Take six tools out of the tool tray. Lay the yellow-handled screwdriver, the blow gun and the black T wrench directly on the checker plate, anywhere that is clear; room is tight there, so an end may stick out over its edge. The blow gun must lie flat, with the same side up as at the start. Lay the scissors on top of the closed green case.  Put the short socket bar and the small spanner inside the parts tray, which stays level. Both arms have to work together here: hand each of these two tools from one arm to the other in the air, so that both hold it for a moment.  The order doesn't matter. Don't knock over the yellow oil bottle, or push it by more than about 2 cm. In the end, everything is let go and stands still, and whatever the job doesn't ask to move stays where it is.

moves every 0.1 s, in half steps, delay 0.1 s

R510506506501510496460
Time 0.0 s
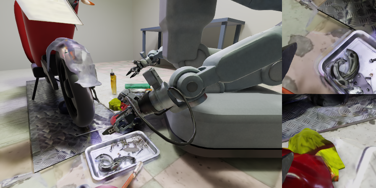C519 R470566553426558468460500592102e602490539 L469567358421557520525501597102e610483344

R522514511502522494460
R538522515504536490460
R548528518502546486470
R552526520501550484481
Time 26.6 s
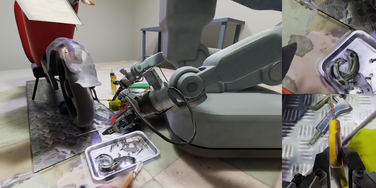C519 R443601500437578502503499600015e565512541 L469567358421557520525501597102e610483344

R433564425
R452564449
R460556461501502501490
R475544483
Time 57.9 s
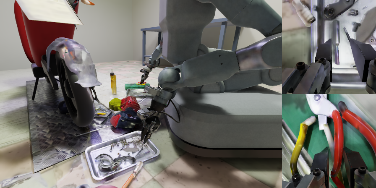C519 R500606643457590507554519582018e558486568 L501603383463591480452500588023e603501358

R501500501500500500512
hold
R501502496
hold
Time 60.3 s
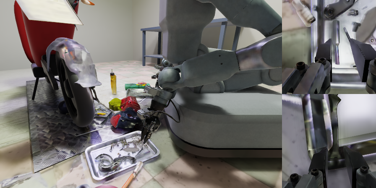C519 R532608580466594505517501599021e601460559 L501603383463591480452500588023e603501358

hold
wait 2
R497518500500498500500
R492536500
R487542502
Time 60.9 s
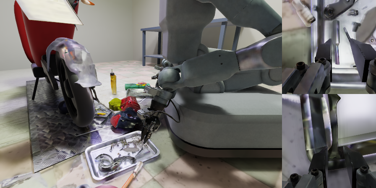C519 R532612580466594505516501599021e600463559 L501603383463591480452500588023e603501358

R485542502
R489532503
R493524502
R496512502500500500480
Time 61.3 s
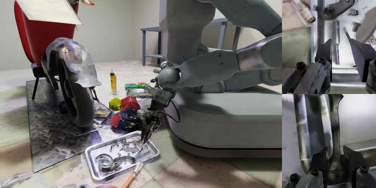C519 R530618581466594505516501599021e598469558 L501603383463591480452500588023e603501358

R499504499500500500480
R501502499500500500489
R501502499500500500491
R501500499500500500491
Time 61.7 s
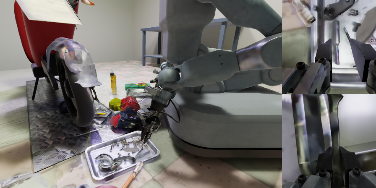C519 R529619581466594505516501599010e598469558 L501603383463591480452500588023e603501357

R501500499500500500491
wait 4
R501482499 L495496512506504502505
R501466499 L490492523513508503505
R486448482493500499491 L484484539524514506500
R473438468486498501491 L479478548530518508500
R455438439473498503491 L476472554533518508500
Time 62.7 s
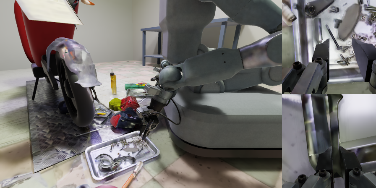C519 R530612578467594501517505598010e599464560 L498601390459591495459487590028e602499353

R451444419466498502491 L477472562536518508500
R442448411463498502491 L474470562536518511500
R441452407462500504491 L475470561537518509500
R441454407462500506491e489506506 L477470562537516506500
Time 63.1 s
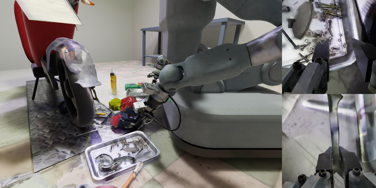C519 R521602561466591478517529594010e597459563 L493594404455585526473459587028e600495343

R442454406462500506491 L472472558536516508500
R439454409461502508491 L471470563536514508500
R441456407461502508491 L472472561534514507500
R445460405461504508491 L471470565537514506500e452518476
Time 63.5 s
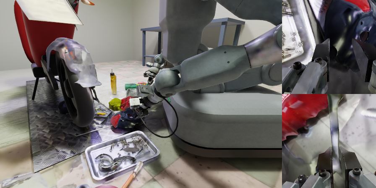C519 R511592540462580453516556581010e594461564 L488587419455572553486435575028e594495338

R445460405459504509491e470524513 L474472565539512505500e445520478
R446460407461504511491e468528512 L474472565537512506500
R449462409462504509491 L474472568537510506500
R446460407461506511491 L474472568539510505500
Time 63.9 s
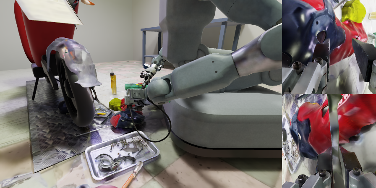C519 R500584521456560434514578561010e590467565 L483579434458551575496416554028e584500336

R446460407461506514491 L474472571537510504500e441540509
R446460407460508515491e482560481 L471472568537508504500e436540512
R445460408460508515491e479562479 L472470571539508505500
R449462407463508515491 L473474572538506502500
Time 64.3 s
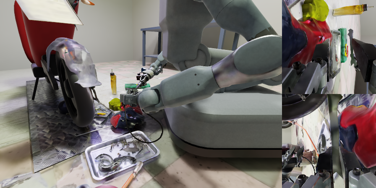C519 R489575499447531421507594532010e588481559 L478570450463522590503403524028e573509340

R446460407464510516491 L472474574537506504500
R448460414466508518491 L473478570530504503500e437538538
R452464422467508516491e478566456 L473484564524504500500e438532533
R463476445477506511491e478546470 L480494552513504501500
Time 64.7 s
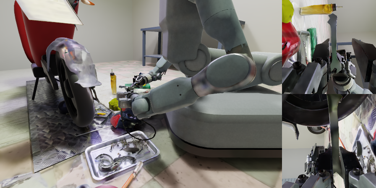C519 R481567483441507420499599510010e586493551 L473565463466501594505400503028e564517348

R476484460485504508491 L484500542
R485492484493504505491 L491502522
R494498495 L495500509e489502501
R496500504 Le491500495
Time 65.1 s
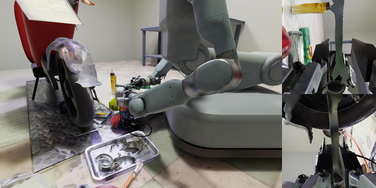C519 R477565475438497421494600500010e584500546 L471564470467498594505400499028e559520352

R496498504
R497498503
R497498503
R497500503
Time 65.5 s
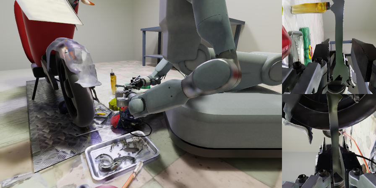C519 R477565475438497422494600501010e584500546 L471564470467498594505400499028e558520352

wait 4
L490498523
L480496546500500503500
L480492549
L487498539
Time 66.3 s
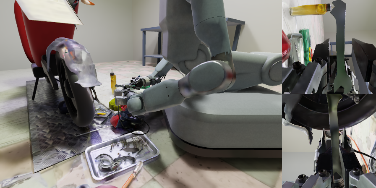C519 R477565476438497422494600501010e583500546 L468563477467497594506400499028e556522355

L494502519500500500473
L499498507500500500473e490500496
L500500500500500500483e491498492
L501500501500500500490
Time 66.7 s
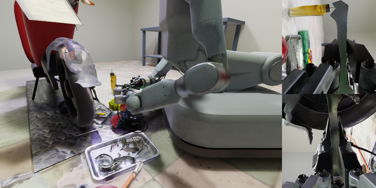C519 R477565476438497422494600501010e583500546 L467564479467498594506400499011e554523357

L501498501500500500490
L501498501500500500490
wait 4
R500500500500500500533
R500500500500500500533
R500500500500500500527
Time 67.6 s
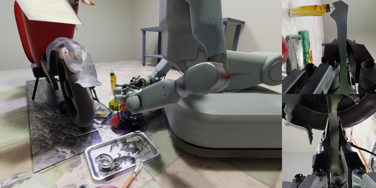C519 R477565476438497422494600501024e583500546 L467564479467498594506400500011e554522357

R500500500500500500509
hold
hold
hold
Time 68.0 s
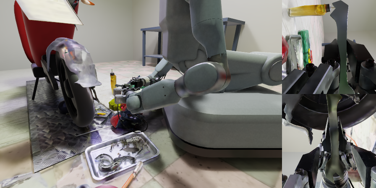C519 R477565476438497422494600501041e584499547 L467564479467498594506400500011e554522357

hold
R514500518
R528500535
R543506554 L503506476494500500490
R552506562 L504514453490498499490
R552508565501500499539 L499530426474496499490
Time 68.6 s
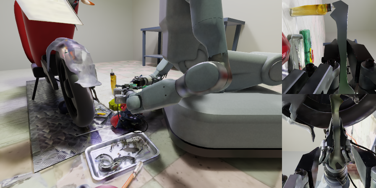C519 R482564483438496422493600500041e585496549 L468565476467500594506400502011e555521354

R549508560501500499539 L494540414462494498490e514460424
R538508545501500499528 L487536406457494500490e513456423
R529506534501500499509e497482519 L489536410455494500490
R517504517e494488513 L488538411455490500490
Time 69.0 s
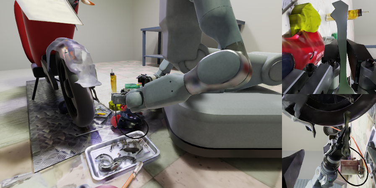C519 R490565494438496422493600501079e586491553 L466575458463527589503405531011e558514341

R507504504 L486538410455490500490
R503502497 L489540410455488500490
L485538409455486500490
L489540410454486497490
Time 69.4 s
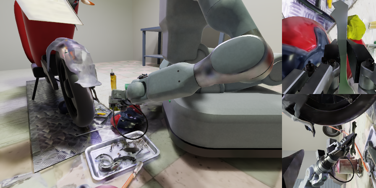C519 R492565495438497422494600501080e585490555 L464585438457556571498421561011e561508333

L486540410456486498490
L485540412456484498490
L486544410456482498490
L485544414457480500490e512522532
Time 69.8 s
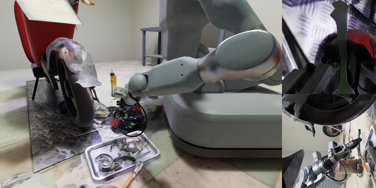C519 R492565495438497422494600501080e585490555 L460596416451578538486450586011e563507333

L488548417457478497490e508530542
L485552420457476497490
L480552420457476497490
L479552436463478496490
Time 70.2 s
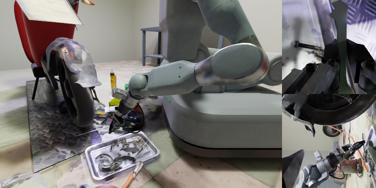C519 R492565495438497422494600501080e585490555 L458605400449586507473476593011e563512340

L478550446466480496490
Re493496507 L481550459473484497490
Re493496507 L480548471482488500490
L486542480490492499490
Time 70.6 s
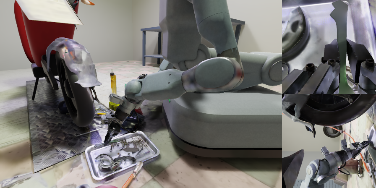C519 R492565495438497422494600500080e585490555 L454615389451585480460498592011e558519351

L491536489e492512525
L495520493e499506516
L501510496
hold
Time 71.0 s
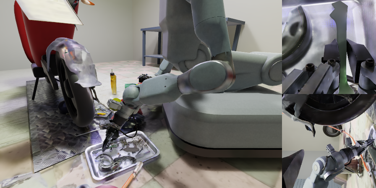C519 R492565495438497422494600501080e585489555 L452619388452585478458499591011e556521355

hold
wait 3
L500500500499500499514
L500500500499500499510
L499500501500500500508
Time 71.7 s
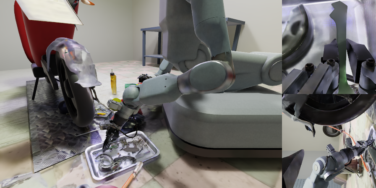C519 R492565495438497422494600501080e585489555 L453620388452585478458500591016e556521355

hold
hold
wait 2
L510482504
L520464510
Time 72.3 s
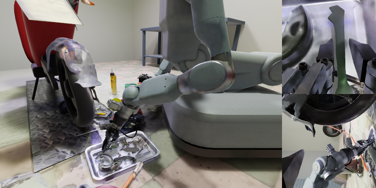C519 R492565495438497422494600501080e585489556 L453619388452585478458500591020e557521355

L532442518
L538432520
L532438521501500501530
L527450518501500501530
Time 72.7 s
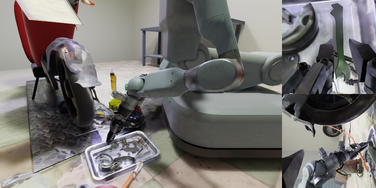C519 R492565495438497422494600501080e585489556 L459609391453585477458501591025e562519353

L515472508501502501521
L506490502500502500506
Le509500505
hold
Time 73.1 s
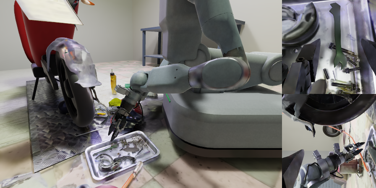C519 R492565495438497422494600501080e585489556 L461604392452585478458501591050e564518352

hold
hold
hold
hold
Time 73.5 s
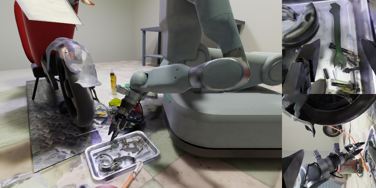C519 R492565495438497422494600501080e585489556 L461604392452585478458501591050e565519352

hold
hold
hold
hold
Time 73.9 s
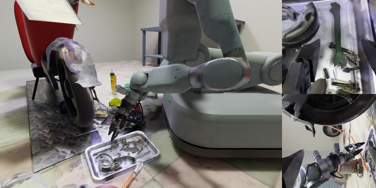C519 R492565495438497422494600501080e585489556 L461604392452585478458501591050e565519352

hold
hold
hold
hold
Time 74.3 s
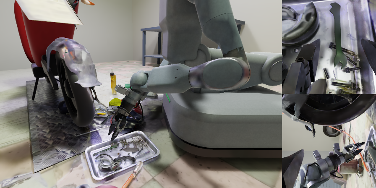C519 R492565495438497422494600501080e585489556 L461604392452585478458501591050e565519352

hold
hold
hold
hold
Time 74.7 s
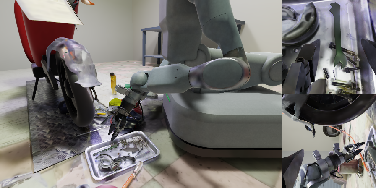C519 R492565495438497422494600501080e585489556 L461604392452585478458501591050e565519352

done
